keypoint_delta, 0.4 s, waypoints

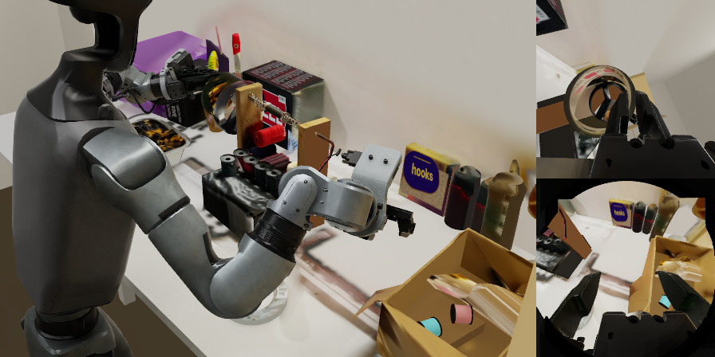R 156 515 713, 38 60 70, 86 4 -50, 82. L -104 485 1148, 96 -22 -17, -26 -94 -21, 10. Camera 708, 0 53 85, 100 0 0

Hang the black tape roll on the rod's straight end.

R500500500 L506507498501508496497490491
